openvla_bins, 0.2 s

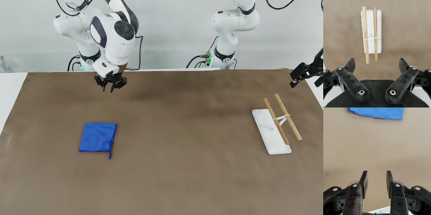R -243 -84 944, -36 49 79, -93 -14 -33, 31. L 505 -78 742, -4 53 85, -100 3 -7, 89. Camera 877, 2 -58 -81

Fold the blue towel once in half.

126 124 130 128 130 125 88 128 128 128 128 128 128 255
